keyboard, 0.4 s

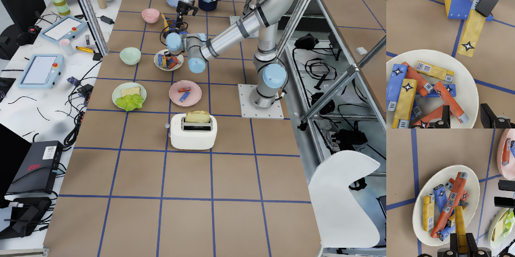R -64 839 1173, -27 72 -64, 5 -65 -76, 12. L -57 879 1025, 1 77 63, 95 -21 24, 38. Camera 999, 5 87 49, 100 -5 0

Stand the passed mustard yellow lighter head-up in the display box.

R> a1 w23 i3 q1 j1 x12 L> d7 f1 s19 k4 q10 l7 x1
